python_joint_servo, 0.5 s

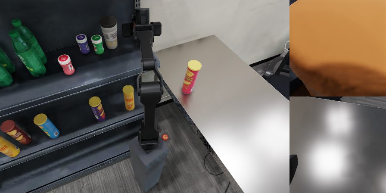R joints 0 71 73 -44 0 0, 354 -251 548, 74 0 -67, 0 -100 0, 86. L joints 58 96 85 -13 0 0, 281 687 568, 49 77 -41, 84 -54 1, 68. Camera -209 10 1139, 35 46 -82, 80 -60 0
right.servo_j([-0.001, 1.239, 1.277, -0.775, 0.003, -0.002])
right.gripper.move(0.086)
left.servo_j([1.005, 1.678, 1.484, -0.224, 0.003, -0.009])
left.gripper.move(0.068)

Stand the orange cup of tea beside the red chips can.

left.servo_j([0.901, 1.469, 1.403, -0.347, 0.003, -0.007])
left.gripper.move(0.062)
